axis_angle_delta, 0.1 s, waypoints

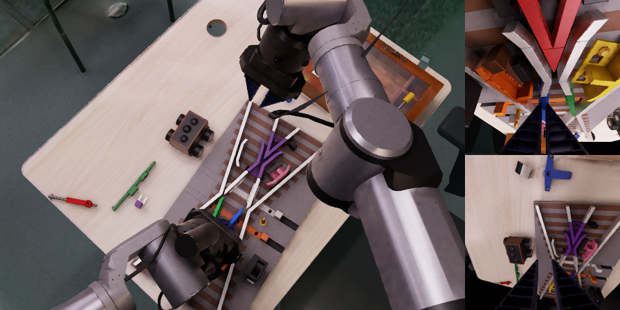R 515 -303 155, 9 20 -98, -86 -48 -18, 22. L 349 -146 34, 16 -41 -90, 93 36 0, 7. Camera 169 -56 1024, 29 -16 -94, -48 -88 0

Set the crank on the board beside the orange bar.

right position: -0.1 -0.1 0.0; rotation: -0.76 -0.15 -0.63 0.4; gripper: 2.1
left position: -0.1 0.1 -0.1; rotation: 0.16 0.12 -0.98 3.5; gripper: 0.3
